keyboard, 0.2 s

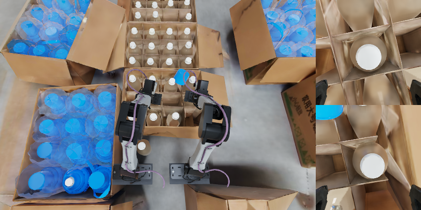R 249 946 385, 8 90 43, 99 -1 -16, 89. L -32 954 385, 10 91 40, 98 -2 -21, 89. Camera 1388, 1 94 33, 100 -1 0

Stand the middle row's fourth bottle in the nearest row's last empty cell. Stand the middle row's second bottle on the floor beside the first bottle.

L> w1
